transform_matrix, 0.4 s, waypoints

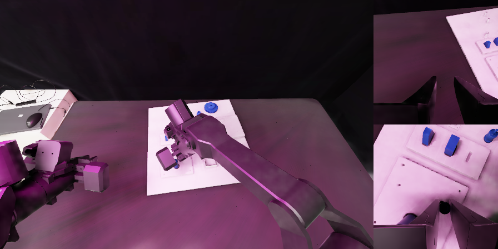R 447 29 54, 34 21 -92, 53 -85 1, 10. L 369 273 161, 76 -11 -64, -15 -99 0, 20. Camera 185 7 548, 60 1 -80, -1 -100 -3
right matrix: 0.774 0.534 0.341 0.447 0.491 -0.845 0.209 0.029 0.400 0.006 -0.916 0.054; gripper: 0.010
left matrix: 0.636 -0.151 0.757 0.369 -0.099 -0.988 -0.114 0.273 0.765 -0.003 -0.644 0.161; gripper: 0.020

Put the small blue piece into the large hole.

right matrix: 0.773 0.533 0.345 0.447 0.490 -0.846 0.209 0.029 0.403 0.007 -0.915 0.051; gripper: 0.000
left matrix: 0.636 -0.151 0.757 0.369 -0.099 -0.989 -0.114 0.273 0.766 -0.002 -0.643 0.161; gripper: 0.021
